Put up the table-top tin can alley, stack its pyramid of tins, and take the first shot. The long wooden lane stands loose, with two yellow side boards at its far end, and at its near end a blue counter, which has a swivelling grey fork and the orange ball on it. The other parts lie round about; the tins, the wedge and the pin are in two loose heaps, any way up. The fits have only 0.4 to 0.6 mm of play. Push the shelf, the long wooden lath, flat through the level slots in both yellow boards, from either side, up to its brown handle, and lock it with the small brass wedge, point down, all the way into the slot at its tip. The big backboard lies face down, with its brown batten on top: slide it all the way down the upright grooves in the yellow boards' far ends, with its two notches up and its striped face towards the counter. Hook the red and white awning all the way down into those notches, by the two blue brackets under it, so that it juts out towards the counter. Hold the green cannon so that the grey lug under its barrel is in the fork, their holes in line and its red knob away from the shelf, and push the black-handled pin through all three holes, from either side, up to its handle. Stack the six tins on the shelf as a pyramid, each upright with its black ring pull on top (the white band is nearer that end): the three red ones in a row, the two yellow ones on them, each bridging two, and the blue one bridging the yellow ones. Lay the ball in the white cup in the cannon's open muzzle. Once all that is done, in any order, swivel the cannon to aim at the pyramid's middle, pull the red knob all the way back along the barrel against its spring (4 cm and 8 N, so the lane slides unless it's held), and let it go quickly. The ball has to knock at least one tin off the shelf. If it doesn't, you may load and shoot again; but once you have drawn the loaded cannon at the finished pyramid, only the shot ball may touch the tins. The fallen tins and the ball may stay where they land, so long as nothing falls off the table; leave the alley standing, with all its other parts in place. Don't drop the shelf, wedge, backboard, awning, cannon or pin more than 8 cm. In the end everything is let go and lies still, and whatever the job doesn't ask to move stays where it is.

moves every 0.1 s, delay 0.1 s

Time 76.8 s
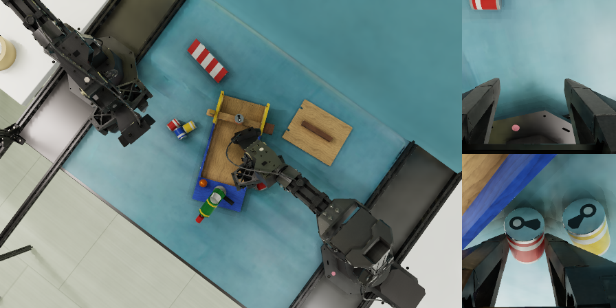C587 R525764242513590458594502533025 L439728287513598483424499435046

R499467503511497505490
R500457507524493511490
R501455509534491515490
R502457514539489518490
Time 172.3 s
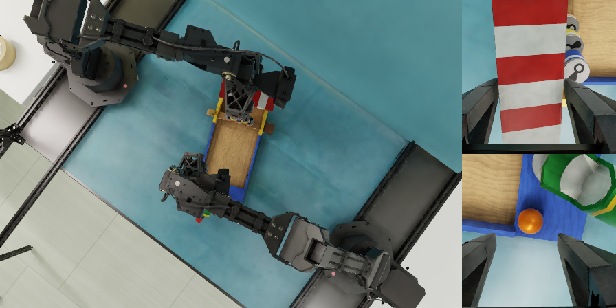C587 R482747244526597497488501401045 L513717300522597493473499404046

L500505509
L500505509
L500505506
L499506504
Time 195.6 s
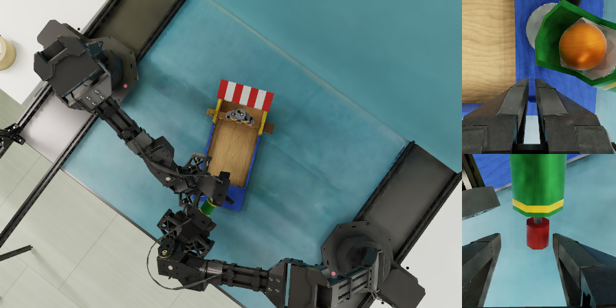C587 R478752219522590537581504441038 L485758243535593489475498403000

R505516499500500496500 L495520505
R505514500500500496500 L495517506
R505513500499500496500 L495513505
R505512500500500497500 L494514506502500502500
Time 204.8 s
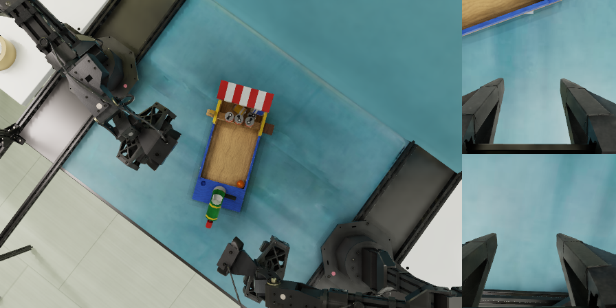C587 R525732197496600509542494590044 L461713268534590472441498419039

R551493496496475512500 L457536548511511512500
R536497496498484510500 L463537541510509512500
R524500496499490507500 L468535535509507511500
R511504496499495503500 L477527524507504509500
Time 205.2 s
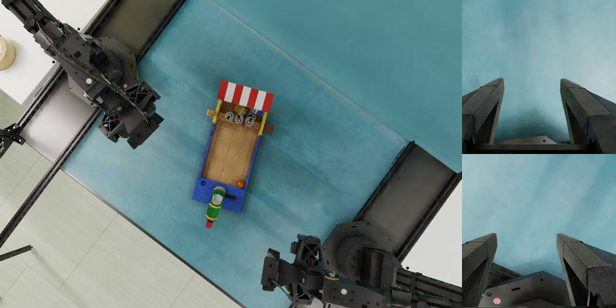C587 R541727197480598503515500599044 L447722284521595479430500429039

R504505497 L484520517506502507500
R501507497 L492513509504501504500
R501507497 L497510505503500503500
R500507497 L498507502502500503500
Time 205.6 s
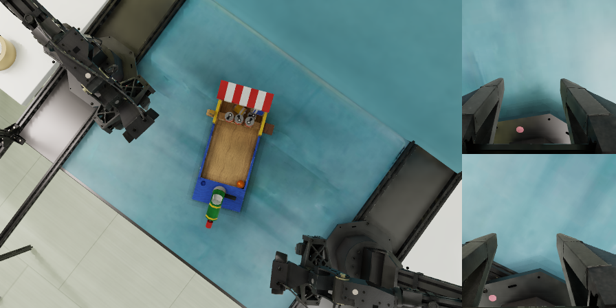C587 R543726197477597503512500599044 L442727289516597483428500431039

R500506497 L499507501502500503500
R500505498 L499507501502500503500
R500504499 L499507501502500503500
R500503499 L500505501
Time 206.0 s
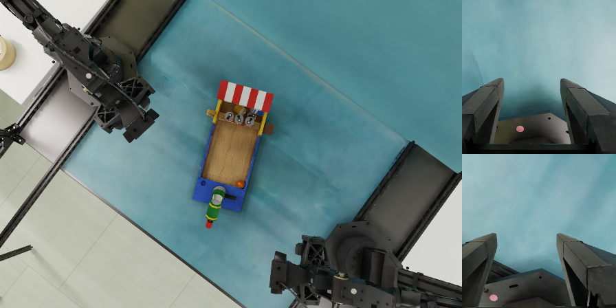C587 R543728196478598502512501599044 L442727289515597483428499431039

L500503501
hold
hold
hold
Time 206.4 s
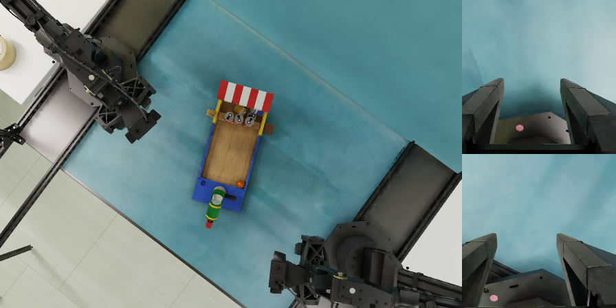C587 R543728196479598501512501599044 L442728289514598484428499431039

hold
hold
hold
hold
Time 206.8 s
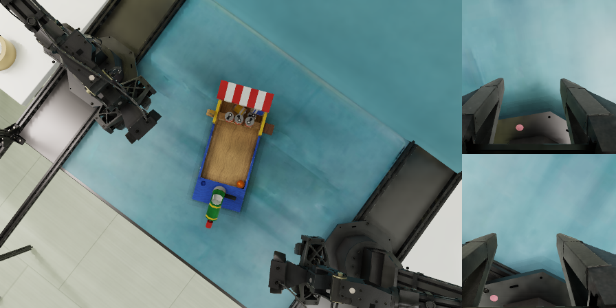C587 R543728196479598501512501599044 L442728289513598484428499431039

hold
hold
hold
hold
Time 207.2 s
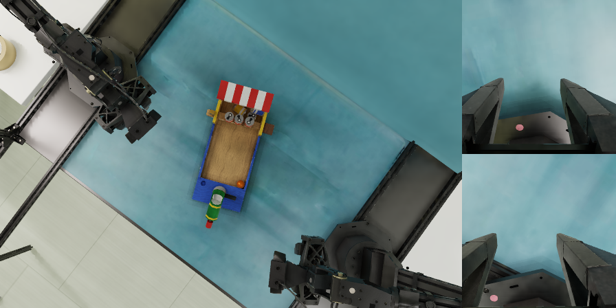C587 R543728196479598501512501599044 L442728289513598484428499431039

hold
hold
hold
hold
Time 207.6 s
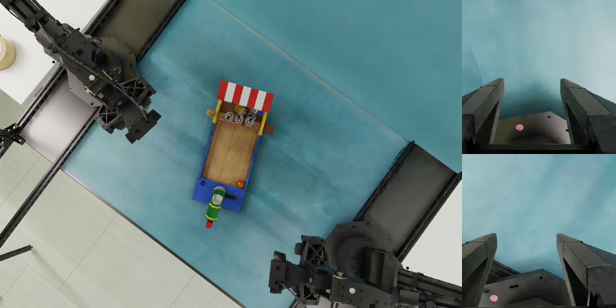C587 R543728196479598501512501599044 L442728289513598484428499431039

done
